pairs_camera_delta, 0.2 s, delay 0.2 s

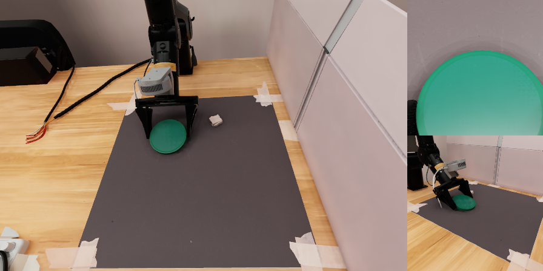R -82 -7 467, 4 100 4, -100 4 8, 87. Camera 370, -8 -62 -78

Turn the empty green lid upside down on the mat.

position x=-1 y=-1 z=+8 rotation rx=+1.5 ry=-0.1 rz=-0.1 grip=-4
